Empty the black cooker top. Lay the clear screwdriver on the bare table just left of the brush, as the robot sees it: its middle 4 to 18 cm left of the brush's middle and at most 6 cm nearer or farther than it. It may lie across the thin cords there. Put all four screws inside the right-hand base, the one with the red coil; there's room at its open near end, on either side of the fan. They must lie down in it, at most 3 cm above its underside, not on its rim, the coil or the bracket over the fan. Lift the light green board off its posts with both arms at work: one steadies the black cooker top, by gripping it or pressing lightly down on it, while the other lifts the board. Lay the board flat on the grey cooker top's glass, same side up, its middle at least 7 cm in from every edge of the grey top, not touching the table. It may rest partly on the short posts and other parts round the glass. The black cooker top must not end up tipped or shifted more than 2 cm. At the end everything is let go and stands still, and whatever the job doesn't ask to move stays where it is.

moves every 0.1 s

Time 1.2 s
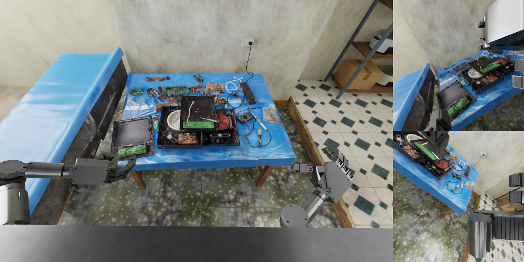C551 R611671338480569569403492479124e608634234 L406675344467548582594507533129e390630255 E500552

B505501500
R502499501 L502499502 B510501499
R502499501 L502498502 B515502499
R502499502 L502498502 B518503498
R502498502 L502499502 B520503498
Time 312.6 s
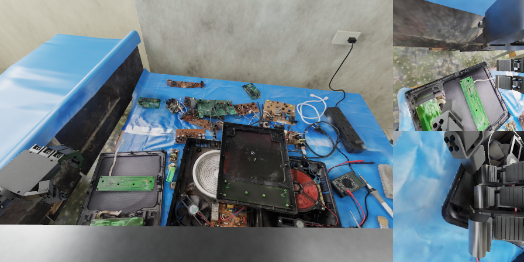C552 R600682267469595505471496404000e589607182 L396638310500600495483505598078e329562255 E500552

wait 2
R501500499
R501499498
hold
R500499499500500500507
R500498500
R500497500
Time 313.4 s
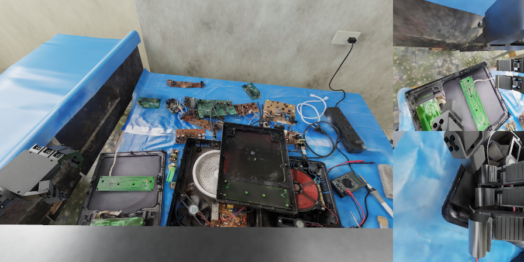C552 R600681267470595505471496404000e589607182 L396638310500600495483505598078e329562255 E500552

R500497500
hold
hold
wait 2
R500497500500500500514
R500494500500500500509
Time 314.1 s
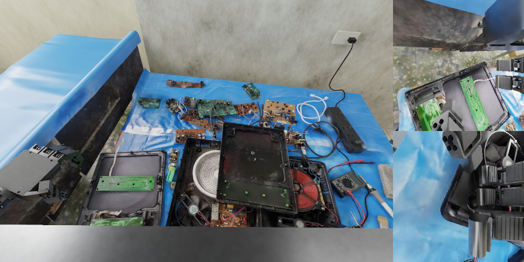C552 R600679267470595505471496404008e588606181 L396638310500600495483505598078e329562255 E500552

R500488501
R499482503
R499481504
R499481504
R500489503e492498500
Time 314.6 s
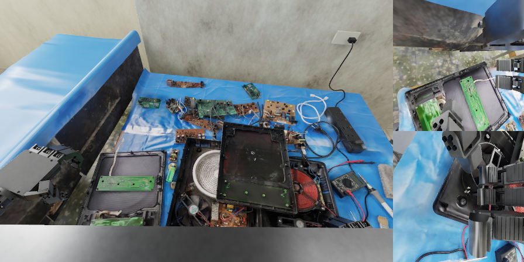C552 R600671269470595505471496404007e586602178 L396638310500600495483505598078e329562255 E500552

R500498500e494502503
hold
hold
hold
R495489509500500500493
R490479518500500500493
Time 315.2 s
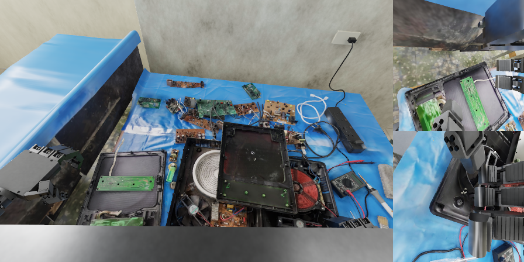C552 R599667272470595505471496404000e584602178 L396638310500600495483505598078e329562255 E500552

R491484517
R494494512
R494496511e489506508
R493495511501500500500e488507509
R494496512
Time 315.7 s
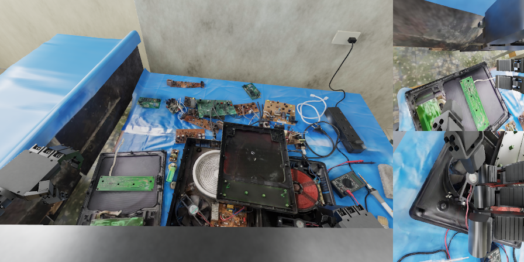C552 R595663278470595505471496404000e580603180 L396638310500600495483505598078e329562255 E500552

R494496511
R494498512
R493500512501500500500
R493500512
R493500513501500501500
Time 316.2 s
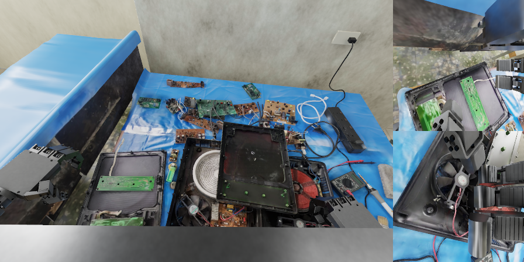C552 R591662285469595507471497404000e578605183 L396638310500600495483505598078e329562255 E500552

R494501513e493508510
R493500512501500500500e493507510
R493500513
R495500510
R495500509501500500500
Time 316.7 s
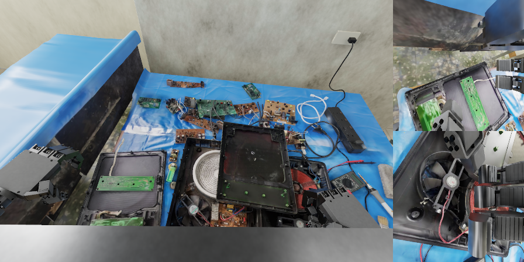C552 R588662291469595508471498404000e576608186 L396638310500600495483505598078e329562255 E500552

R494501511
R493501513501500501500
R493500513
R493499512501500500500
R494500512
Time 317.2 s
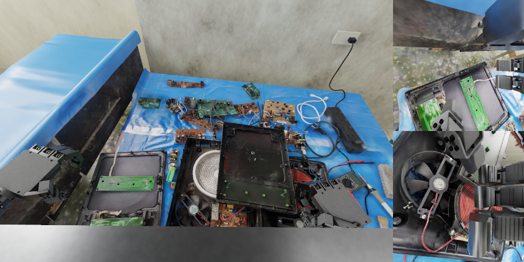C552 R584662297468594509471500404000e575611190 L396638310500600495483505598078e329562255 E500552

R493501513501499500500
R495501510
R495500509501500500500
R494500511
R493500513501500501500e505505503
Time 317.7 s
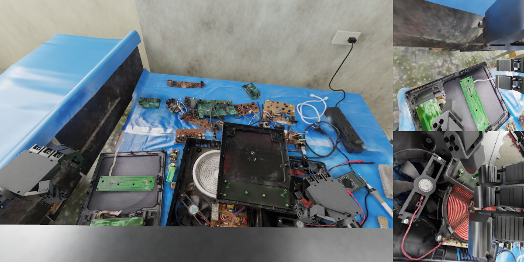C552 R581662303468594511472501404000e574613193 L396638310500600495483505598078e329562255 E500552

R493500513e507505503
R493500512501500500500
R493500512
R493500513501500500500
R495501510
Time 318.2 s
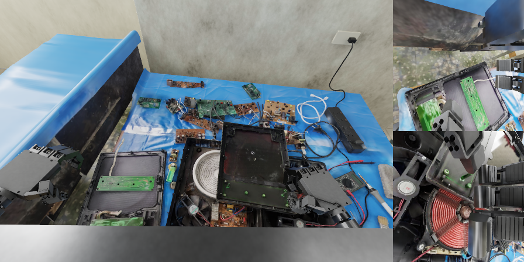C552 R578662310468594512472503404000e575616196 L396638310500600495483505598078e329562255 E500552

R495501509e504504503
R494500511501501501500e504505504
R493500512
R493500513
R493500513501500500500
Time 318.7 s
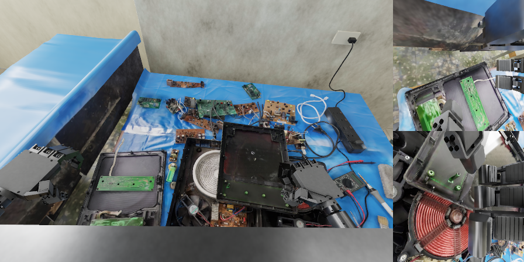C552 R575662316467594514471504404000e575618199 L396638310500600495483505598078e329562255 E500552

R493500512
R493501512501501500500
R495501510
R495500510501503500500e502502502
R494500511501504500500e499501501
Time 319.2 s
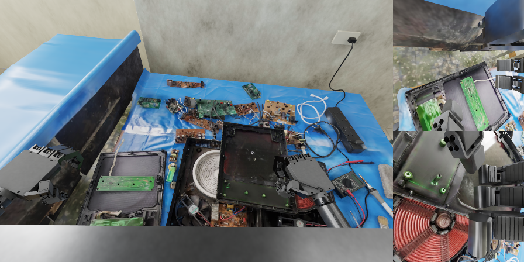C552 R571662322468593517468506405000e573619203 L396638310500600495483505598078e329562255 E500552

R492500512500505501500
R492500512500505500500
R492500512500505500500e495501505
R493500512500505501500e498502504
R493500512500504501500
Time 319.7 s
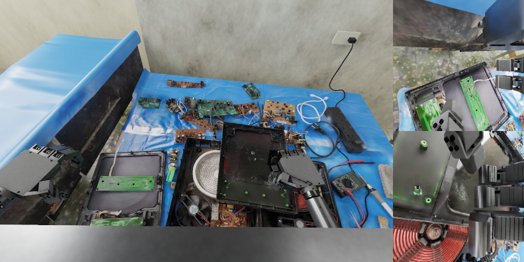C552 R568662328470593519460506409000e569619205 L396638310500600495483505598078e329562255 E500552

R495501509500503500500
R494500509501504500500
R493500511501505501500e494500506
R491500513500505502500e497502506
R492501512500505501500
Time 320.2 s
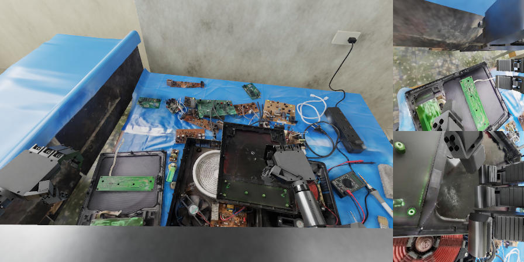C552 R565662334472593523453507412000e565618209 L396638310500600495483505598078e329562255 E500552

R492499512501505500500
R492499512500504501500e488497511
R492499513500504501500e492499510
R494501509500504500500
R493500509501504501500
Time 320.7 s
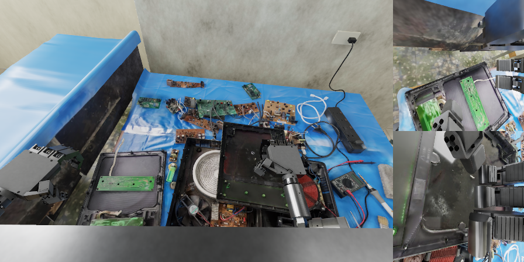C552 R561662340474593525446508416000e557615215 L396638310500600495483505598078e329562255 E500552

R493500511501505501500e488495513
R492500513501505501500e493498512
R492501513500505502500
R493500512500505502500
R493499511501505502500
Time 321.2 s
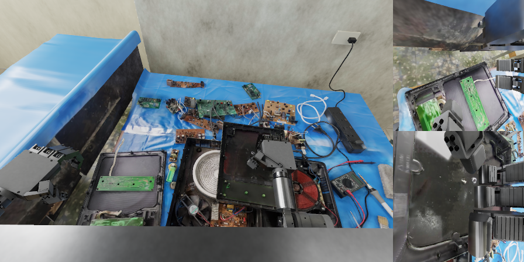C552 R558662346476593528439508422000e553614222 L396638310500600495483505598078e329562255 E500552

R493500510501504501500
R494500509501503501500
R496503507500504501500
R497505505500505501500
R497505504500505502500
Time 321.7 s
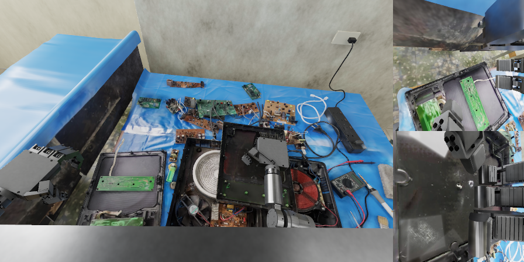C552 R556664349478593530433509426000e553614225 L396638310500600495483505598078e329562255 E500552

R498505504500504501500
R499505504501503501500
R499504503501503501500
R499503503500503500500
R499503502
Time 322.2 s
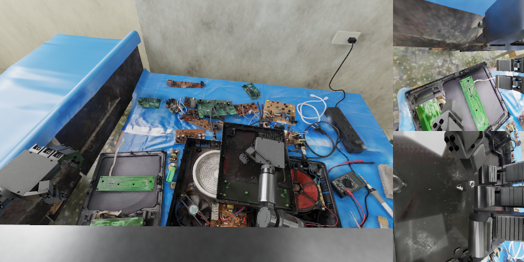C552 R555666351480593532429508430000e553615229 L396638310500600495483505598078e329562255 E500552

R500503501500502501500
R501504500
R500504500500502500500
R500503500
R500502501500502500500
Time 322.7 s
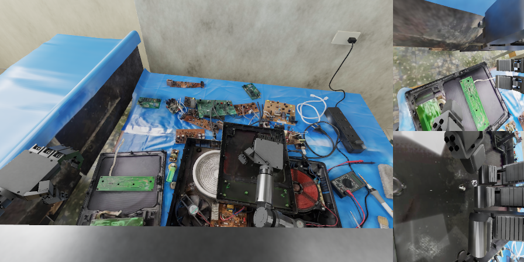C552 R555668351481593532427508433000e553614231 L396638310500600495483505598078e329562255 E500552

R500503500
R500503500
R500503500500501500500
R500502501
R500502500500502500500
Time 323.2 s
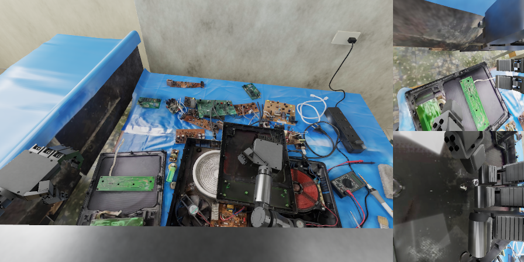C552 R555669351481593533425508434000e553614232 L396638310500600495483505598078e329562255 E500552

R500503500
R500503500
R501502501500501500500
R501502500500502500500
R500501500
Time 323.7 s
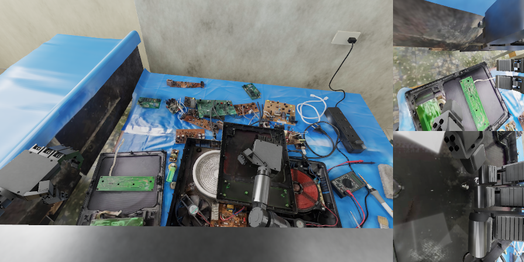C552 R555670351482592534424509436000e553614234 L396638310500600495483505598078e329562255 E500552

hold
hold
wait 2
R499501498
R499501496
R499501496
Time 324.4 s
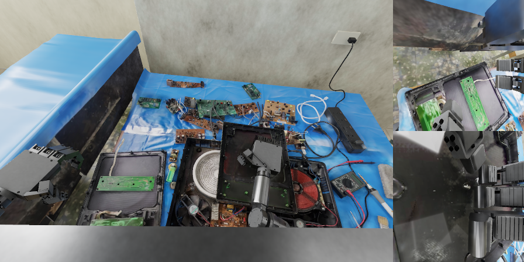C552 R555670351482592534424509436000e553614233 L396638310500600495483505598078e329562255 E500552

R499501497
R499501497
R499501497
R499501497
R499500497
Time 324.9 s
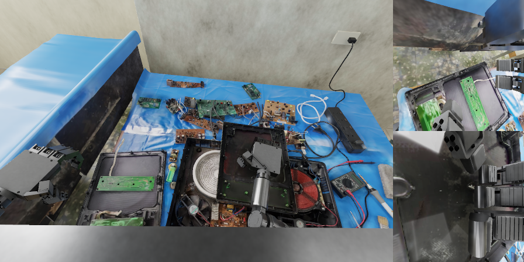C552 R555671349482592534424509436000e553614232 L396638310500600495483505598078e329562255 E500552

R499500498
R499501498
R498501498499500499500
R499501498
R499502497
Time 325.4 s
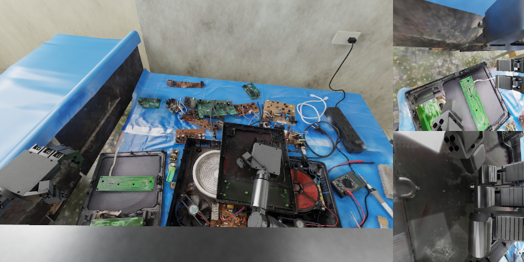C552 R554671348483593533424509436000e553614231 L396638310500600495483505598078e329562255 E500552

R499501498
R500501499
R500502500
R500502500
R499503499
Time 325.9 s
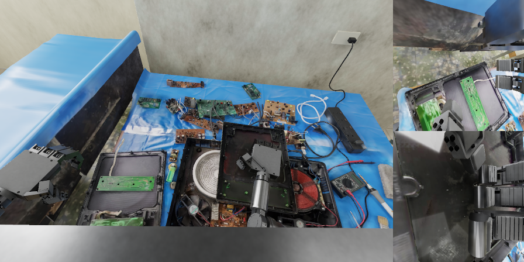C552 R554672348483593533424509436000e553614231 L396638310500600495483505598078e329562255 E500552

R500502500
hold
hold
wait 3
R500502500
R500502500
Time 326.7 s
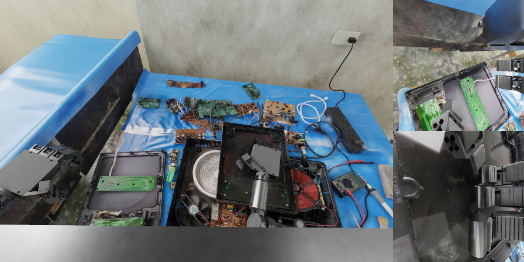C552 R554672348483593533424509436000e553614232 L396638310500600495483505598078e329562255 E500552

R500502500
R500502500
R500502500
R500502500
R500502500
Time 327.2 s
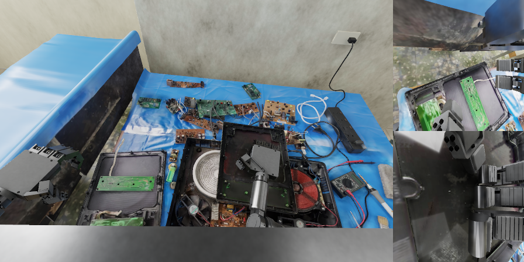C552 R554673348483593533424509436000e553615233 L396638310500600495483505598078e329562255 E500552

R500502500
R500503500
R500503500
Re496497503
R501502500e496497503
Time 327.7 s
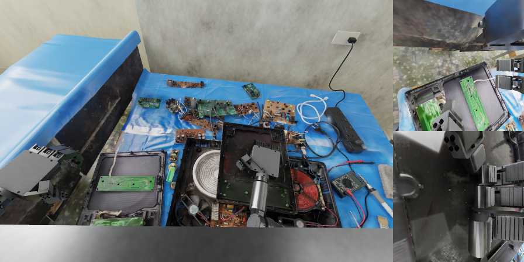C552 R554674348483593534424509436000e553614234 L396638310500600495483505598078e329562255 E500552

R501503500
hold
hold
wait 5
R499500499
R500498499
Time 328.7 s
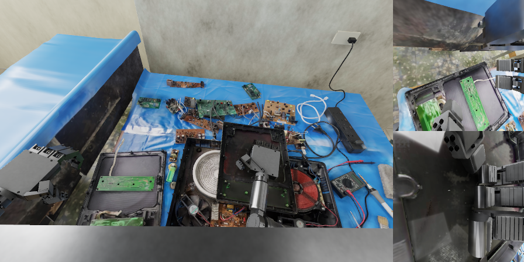C552 R554674348483593534424509436000e552614234 L396638310500600495483505598078e329562255 E500552

R500498500
R500498500
R500497500
R500497500
R500497500
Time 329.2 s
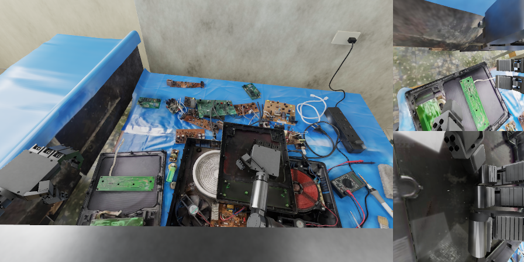C552 R554673348483593533424509436000e552614233 L396638310500600495483505598078e329562255 E500552

R500497500
hold
hold
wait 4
R500502500
R500503500
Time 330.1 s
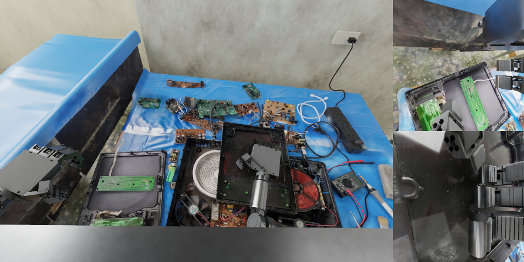C552 R554673348483593533424509436000e552614232 L396638310500600495483505598078e329562255 E500552

hold
R500501500
R500502500
hold
hold
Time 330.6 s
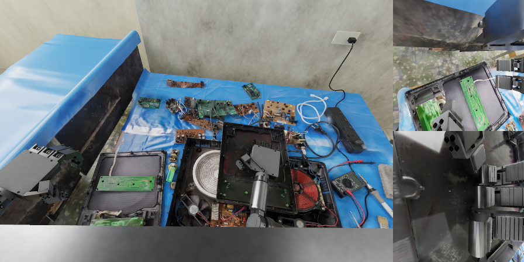C552 R554673348483593533424509436000e553615233 L396638310500600495483505598078e329562255 E500552

hold
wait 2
R500500500500500500507
hold
R500499500
R500498500
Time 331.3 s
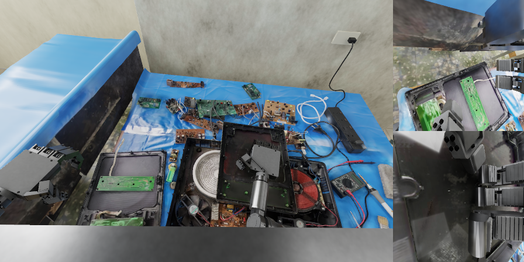C552 R554673348483593533424509436000e553615232 L396638310500600495483505598078e329562255 E500552

hold
hold
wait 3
R500498500500500500490
R500496500
R500496501
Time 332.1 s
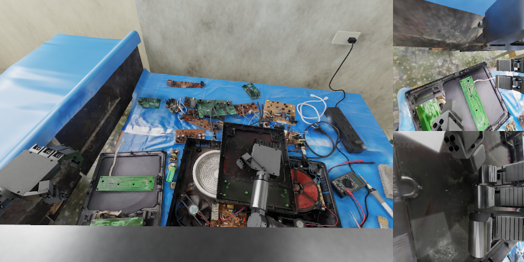C552 R554672348483593533424509436000e553614232 L396638310500600495483505598078e329562255 E500552

R501498503
R501498503
hold
R501500502
R501500503
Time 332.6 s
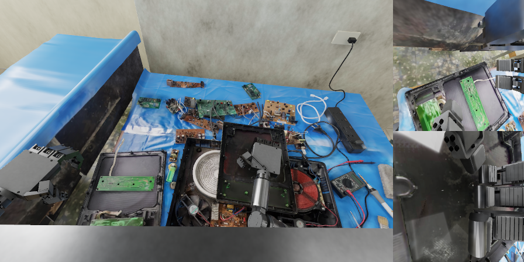C552 R555671349483593533424509436000e553614232 L396638310500600495483505598078e329562255 E500552

R501499503
R501500502
R501500503
R500500503
hold
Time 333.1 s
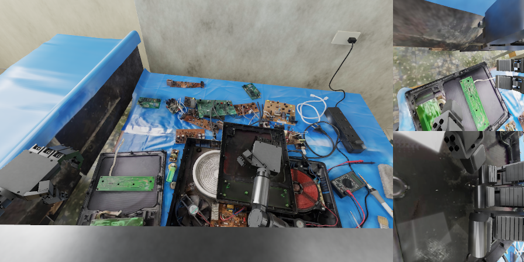C552 R555671350483593533424509436000e553614233 L396638310500600495483505598078e329562255 E500552

R501500501
R501500502
R501500502
R501499503
R501500503
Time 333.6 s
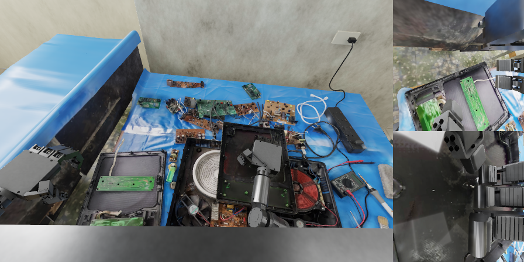C552 R555670351483593533424509436000e553614234 L396638310500600495483505598078e329562255 E500552

R501500503
R500500502
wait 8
R500501499
R500501498
R499501498
R499501498
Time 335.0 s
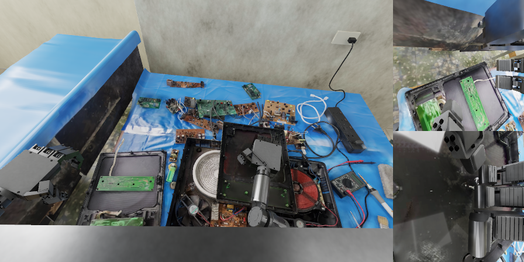C552 R555671352483593533424509436000e553614235 L396638310500600495483505598078e329562255 E500552

R500501499
R500502499
R499502499
R499502498
R500502499
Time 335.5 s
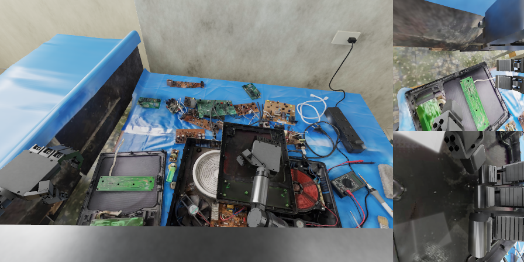C552 R555671351483593533424509436000e553614234 L396638310500600495483505598078e329562255 E500552

R500503500
R500503500
R500503500
hold
Re497497502
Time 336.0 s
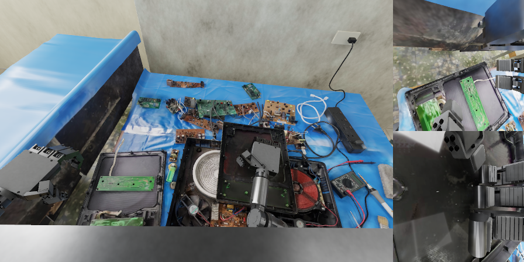C552 R555673351483593533424509436000e553615235 L396638310500600495483505598078e329562255 E500552

Re496497501
hold
hold
hold
hold
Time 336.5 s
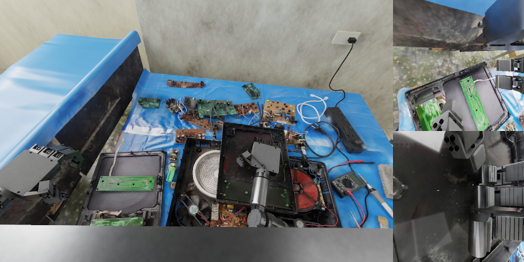C552 R555673351483593533424509436000e553614235 L396638310500600495483505598078e329562255 E500552

hold
hold
R500499500
R500498500
R501498500
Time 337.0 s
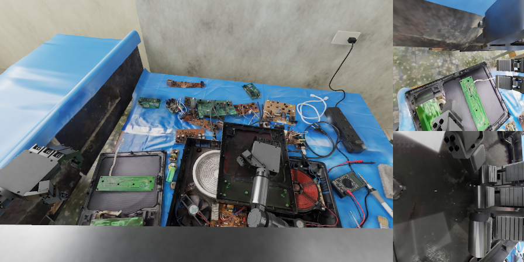C552 R555672351483593533424509436000e552614235 L396638310500600495483505598078e329562255 E500552

R501499501
R500501501
hold
R500501500
R500502500
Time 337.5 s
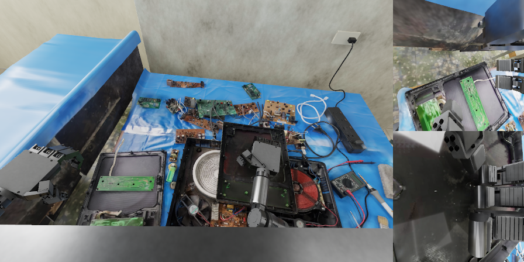C552 R555672351483593533424509436000e553614235 L396638310500600495483505598078e329562255 E500552

hold
hold
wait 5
R501501500
hold
hold
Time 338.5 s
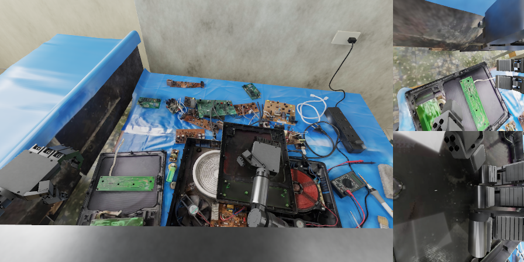C552 R555673351483593533424509436000e553614235 L396638310500600495483505598078e329562255 E500552

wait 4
R500502500
R500502500
R500502500
R500502500e496497504
R500502500e496496504
